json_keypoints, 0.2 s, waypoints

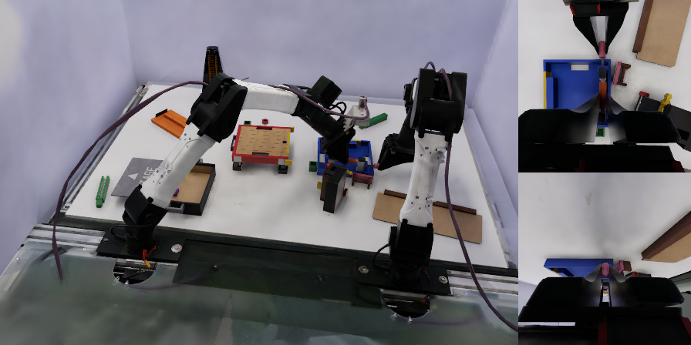R 367 -281 38, -1 15 -99, -100 -5 1, 13. L 361 -173 59, 3 -76 -64, -100 -3 0, 14. Camera -714 -79 863, 77 11 -63, 14 -99 0
{"right": {"points": [368.4, -298.7, 156.2, 383.4, -279.8, 37.5, 350.0, -281.5, 37.7]}, "left": {"points": [357.8, -81.5, 136.5, 344.2, -173.8, 59.1, 377.9, -172.7, 59.3]}}

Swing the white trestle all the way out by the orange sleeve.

{"right": {"points": [366.3, -289.4, 158.2, 375.1, -270.5, 39.6, 355.2, -271.5, 39.6]}, "left": {"points": [359.1, -80.4, 135.8, 352.6, -172.2, 58.2, 372.6, -171.5, 58.3]}}
